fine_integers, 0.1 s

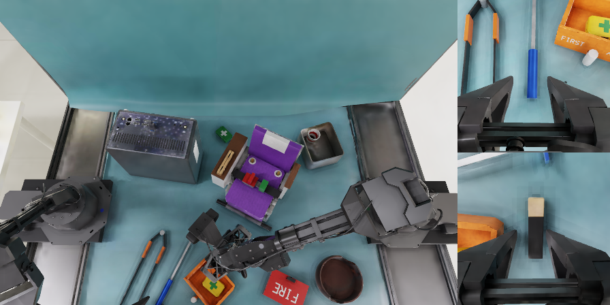R -112 40 24, 15 23 -96, 77 -63 -3, 32. L -247 208 55, 72 -34 -61, -43 -90 0, 38. Camera -189 14 860, 42 1 -91, 1 -100 0
-11196,3991,2408,-26927,-12664,-3601,3177,-24745,20841,5531,25952,-5829,12777,3841

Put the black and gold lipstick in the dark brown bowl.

-11185,3492,1849,-27155,-12618,-3516,3226,-24731,20820,5520,25952,-5830,12776,3956
